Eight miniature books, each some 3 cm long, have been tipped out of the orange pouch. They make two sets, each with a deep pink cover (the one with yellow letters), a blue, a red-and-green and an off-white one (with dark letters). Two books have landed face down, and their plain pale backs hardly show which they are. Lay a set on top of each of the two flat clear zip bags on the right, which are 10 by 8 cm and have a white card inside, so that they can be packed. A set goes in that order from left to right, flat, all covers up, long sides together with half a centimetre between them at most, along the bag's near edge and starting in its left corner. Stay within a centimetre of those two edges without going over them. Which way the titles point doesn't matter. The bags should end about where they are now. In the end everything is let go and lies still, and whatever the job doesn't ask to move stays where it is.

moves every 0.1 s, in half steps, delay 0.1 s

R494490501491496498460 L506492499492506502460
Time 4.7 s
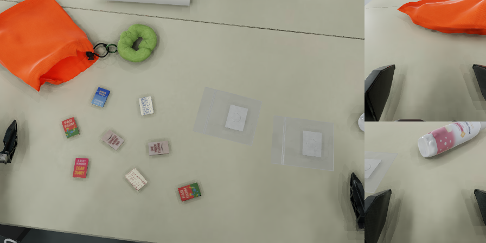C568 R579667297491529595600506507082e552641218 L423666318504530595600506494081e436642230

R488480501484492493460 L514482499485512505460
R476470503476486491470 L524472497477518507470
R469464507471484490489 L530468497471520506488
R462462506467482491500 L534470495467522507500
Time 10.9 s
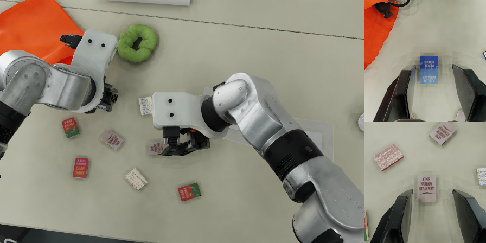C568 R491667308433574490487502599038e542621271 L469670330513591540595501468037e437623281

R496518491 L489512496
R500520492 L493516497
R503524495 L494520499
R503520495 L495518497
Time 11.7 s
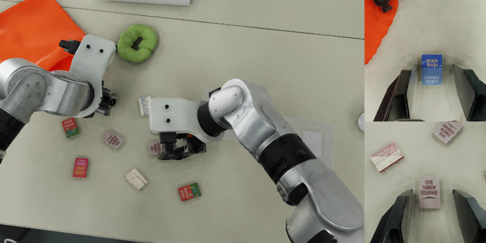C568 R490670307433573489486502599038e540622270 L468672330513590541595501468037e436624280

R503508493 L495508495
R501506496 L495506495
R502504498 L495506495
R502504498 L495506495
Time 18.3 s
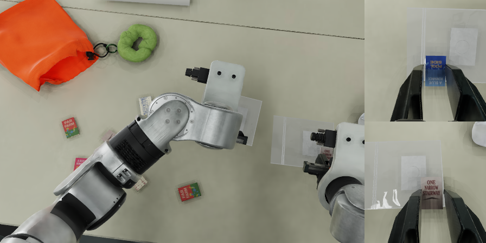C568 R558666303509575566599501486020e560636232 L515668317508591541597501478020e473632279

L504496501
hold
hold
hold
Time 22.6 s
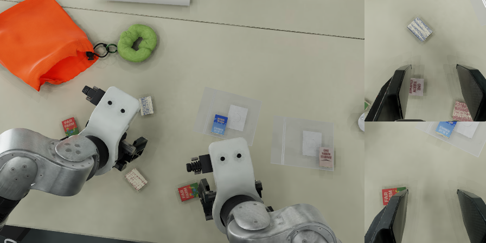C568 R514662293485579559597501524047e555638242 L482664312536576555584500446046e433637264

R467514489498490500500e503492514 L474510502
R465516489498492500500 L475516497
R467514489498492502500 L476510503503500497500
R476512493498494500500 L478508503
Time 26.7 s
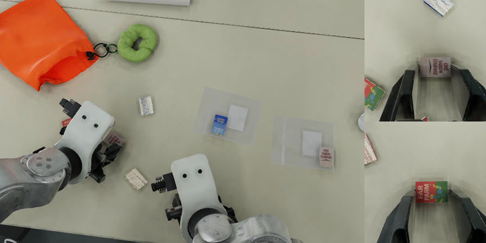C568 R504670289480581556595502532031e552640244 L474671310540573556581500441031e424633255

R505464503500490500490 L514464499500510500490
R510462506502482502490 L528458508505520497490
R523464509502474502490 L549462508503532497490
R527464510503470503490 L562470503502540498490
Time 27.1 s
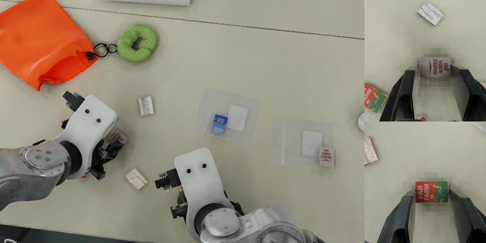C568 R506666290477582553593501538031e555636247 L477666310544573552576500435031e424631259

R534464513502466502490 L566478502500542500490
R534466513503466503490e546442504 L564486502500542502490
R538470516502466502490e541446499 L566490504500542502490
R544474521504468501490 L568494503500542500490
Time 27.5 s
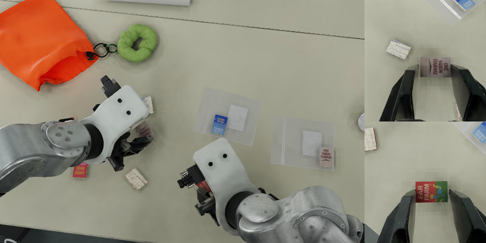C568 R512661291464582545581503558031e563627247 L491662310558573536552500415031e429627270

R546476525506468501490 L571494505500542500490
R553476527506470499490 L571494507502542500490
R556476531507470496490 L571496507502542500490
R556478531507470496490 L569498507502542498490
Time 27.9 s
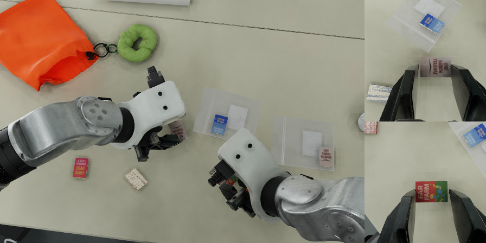C568 R519659292455582537569506572031e568620246 L502661310565574520531499405031e436625278

R554480529508470498490 L572498509503544497490
R551482528508468498490 L572496511503544497490
R551484528508466498490 L570498513506544499490
R551484528508468498490 L567500514506540499490
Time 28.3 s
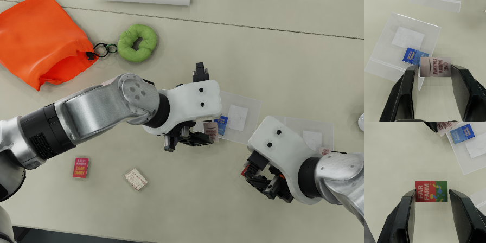C568 R527657295448581528554506584031e571613244 L515662310568573501503498400031e446622285

R540488522507480496490 L542498515506526499490
R535488519507482496490 L536498515503524497490
R533486519507482496490 L538498512505524497490
R536484523507484496490 L543496511505524495490
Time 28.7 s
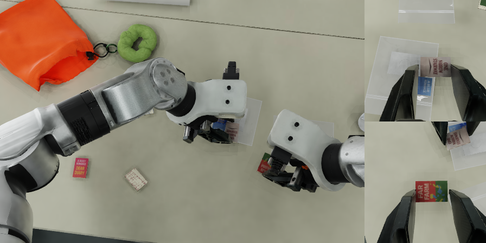C568 R532656297444580520541506591031e572610244 L523664310567573488485497401031e456621288

R531486520507488496490 L530496514505518497490
R526486517505488497490 L520496514505510497490
R524486517507488496490 L513496512505506497490
R524486517507488496490 L510496510505502495490
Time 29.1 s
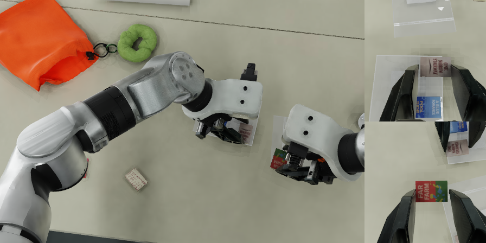C568 R536656298443580515533506594031e571610246 L527667311565573481476497403031e464621288

R524486517508490498490 L513496505505502495490
R524486517506490499490 L513496505505502495490
R522486518506490499490 L511500504503502497490
R518486515507494496490 L509496504
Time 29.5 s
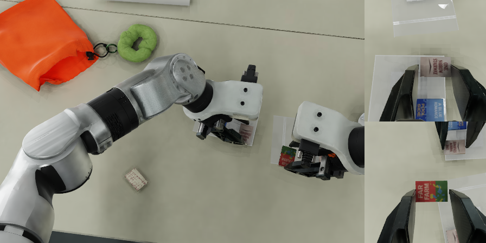C568 R539655299441580511527506596031e571610247 L528668311566573481475497403031e465621288

R513486512507498496490 L509492504
R508486510507500496490 L509488504503502495490
R508486510505500497490 L509488504503502495490
R508486510505500497490 L511488504505502495490
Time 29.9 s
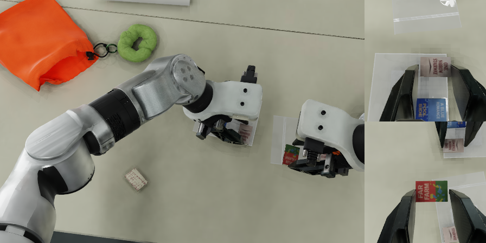C568 R540655299441580510525506597031e570610248 L527669311565574482475498403031e466622288

R506486511505500497490 L511488504505502497490
R506490509 L509488502
R504492507 L507490503
R503496505 L504492501
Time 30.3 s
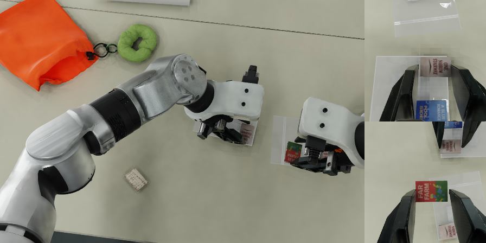C568 R541654300442581511525504597031e570610248 L528669311566573482474499403031e466621288

R500498502 L503496503
L502496502
hold
hold
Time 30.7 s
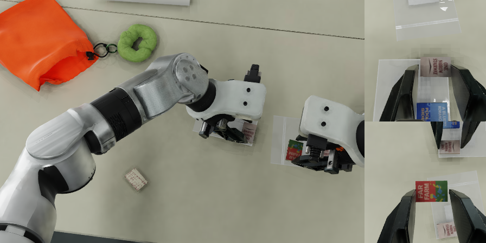C568 R541654301442581512525504597031e570610248 L529668311566573482474500403031e467621288

hold
L499504504
L498508509
L496512509
L497514505
L498510500
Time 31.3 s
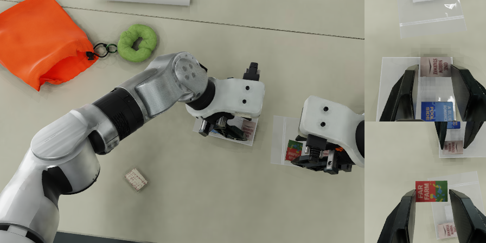C568 R541654301442581512525504597031e570610248 L529669313566573483475501403031e468621288

L498506498
L498504498
L498504498
L498504498
L497504497
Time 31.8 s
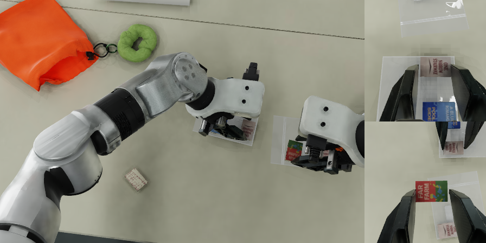C568 R541654301442581512525504597031e570610248 L529669313567573483475501403031e468621287

L500504498
L500504498
L498504498
hold
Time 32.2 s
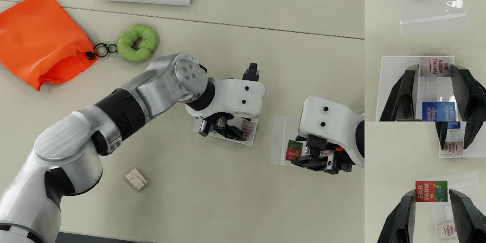C568 R541654301442581512525504597031e570610248 L529670313566573483475500403031e469621287

hold
hold
hold
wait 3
L500500500498500498514
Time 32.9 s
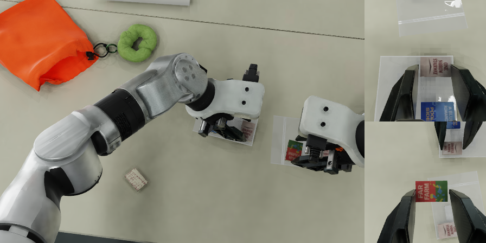C568 R541654301442581512525504597031e570610248 L529670313566573483474500403031e468621287

L500500500498500500511
R492502508 L500486500500500500507
R481506515 L504470499
R470510523 L481458488502510502500
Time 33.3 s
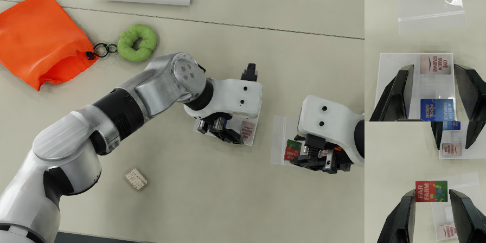C568 R540654301442580512524504597031e570610249 L528669313566573482474499403041e467621288

R467514526 L458456478503518503500
R469514525 L441464466505524505496
R474512522 L441478454503528505500
R476512520 L436484453503530505500
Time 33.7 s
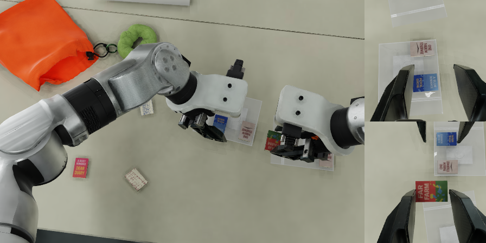C568 R533655305441580511524504597031e567612253 L519663310561576479466502406039e457618289

R476512520 L435490457503530505500
R476512522 L433494457503530505500
R478510521 L434498461506528507500
R478512521 L432502462506528507500
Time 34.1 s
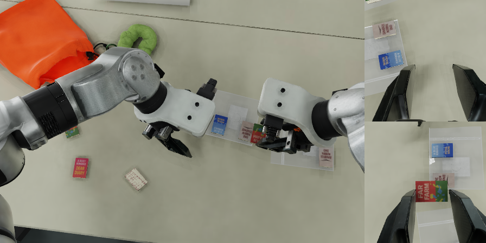C568 R528657309442580511524504597031e564613257 L506662303553579470451501413038e446616288

R476514520 L432506462506528507500
R476514520 L431510464505528505500
R487508513 L458504478505518503500
R490510512 L466512483504516501500
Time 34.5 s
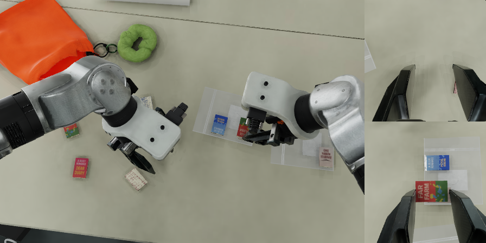C568 R524659312442580511525504597031e561615261 L493664296544582465438500422038e437615284

R488512511 L466518483505516503500
R486512511 L460522484505516503500
R488510511 L466518487505514503500
R490508510 L472516492505512503500
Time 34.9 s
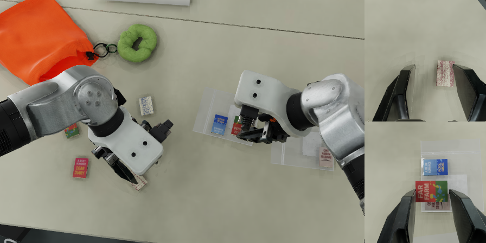C568 R522662313442581512525505597031e559616262 L487667293539584463431500428038e434615282

R492506508 L478512493503508503500
R495502505 L485508497
R495506505 L492504500
R495512503 L494502501
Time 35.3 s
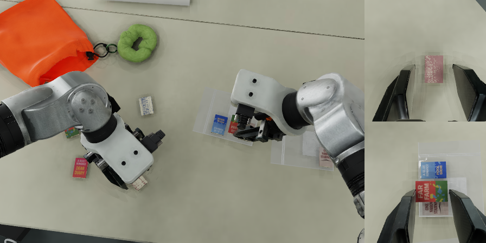C568 R521663314442581512526504597031e558616263 L484669291536585462427500432038e433615281

R497516503 L495500503
R498518500 L497500503
R498518500
R498514498
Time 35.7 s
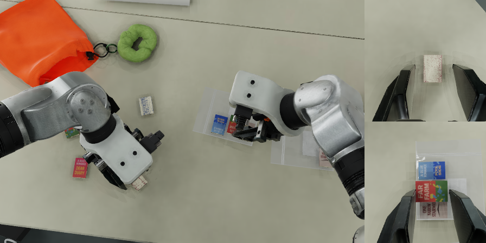C568 R521665315442581512525504597031e557617264 L484669291536585462427500432038e433615281

R498508498
R498506498
R496504499
R496504499
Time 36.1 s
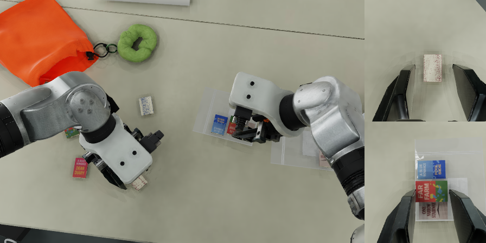C568 R521666315442581512526504597031e556618264 L483669291536585462427500432038e433615281

R496504499
R498502498
hold
hold
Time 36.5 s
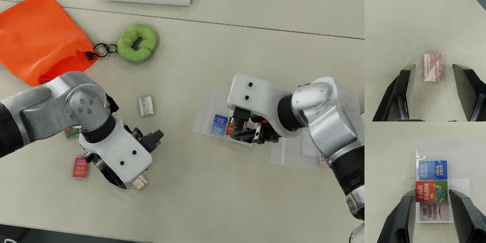C568 R521666315442581512525504597031e556618264 L483669291536585462427500431038e433615281

hold
R498502502 L498508502500502500500
R499504504 L498514502
R501506506 L500518502
R503506505 L502518500
R501504506 L502518498500504500500
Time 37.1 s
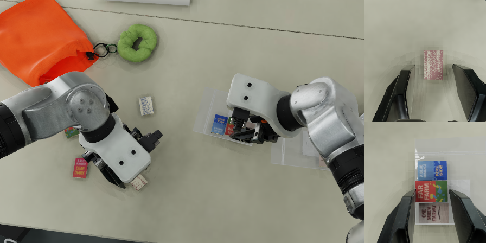C568 R521667315442581512525504597031e555618264 L483671292536585462427500432038e433616281

R501506504 L502512498500502500493
R500510502 L502506498500502500493
R500506502 L502504498500500500477
R500504500 L502504498500500500479
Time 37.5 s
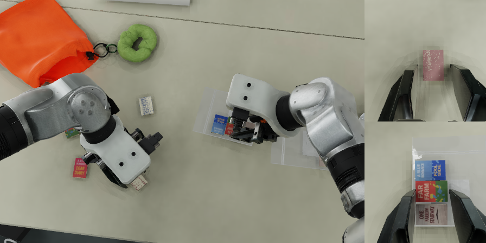C568 R520668316442581512525503597031e555619265 L483672292535585461426500433027e434617281

R502504500 L503504497500500500489
L502504498500500500492
L502504498500500500492
L502504498498500500492
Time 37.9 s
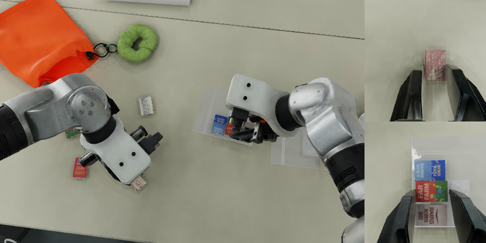C568 R521669316442581512525503597031e555619265 L483672292535585461426500433020e434617281

L502504498
L502504498
L502504498
L502504498
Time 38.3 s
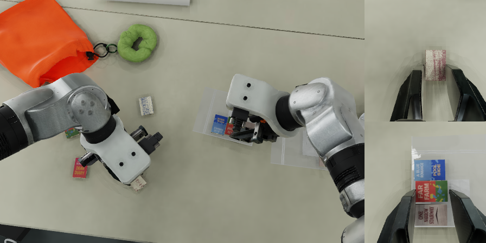C568 R521669316442581512525503597031e554619265 L483672292535585461426500433020e434617281

L502504498
L502504498
L502504498
L502504498
R500500500500498500514 L502504498
R500500500500498500511 L502504498
R500486500500500500507 L502490498
R500470500 L502476498
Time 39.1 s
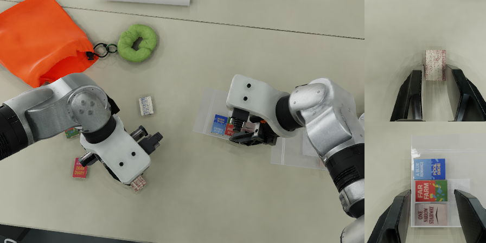C568 R521669316443581512525503597041e555619265 L483672292535585461426500433020e434617281

R498464498508498507500 L505468497491496496490
R495462497513496513500 L514462499481492490490
R494458493518496518506 L521456504472486486490
R492454490521494522506 L526450505466484483490
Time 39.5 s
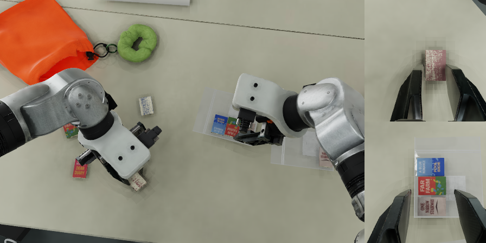C568 R522665315441579514524500597042e558618262 L483668291538582457429496430020e434616281

R491452486524494525500 L528448506461482480490
R491450486526492527500 L530446506461482480490
R493448485528492527500 L530446508461482480490e520492514
R493446487528494525500 L530448508461482480490e520492514
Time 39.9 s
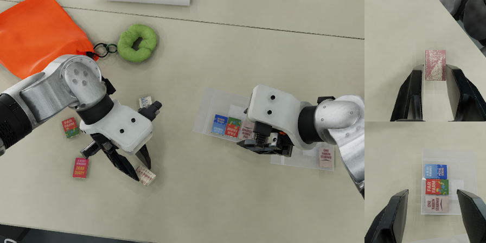C568 R523659311431569522522491597046e564618255 L488660292551566444436486425020e437617283

R495446485528494525500 L529454504459482480490
R495446485526494525500 L531456501459482480490
R496448482528494527500 L532452505459480482490
R498448482528494527500 L532452505459480482490
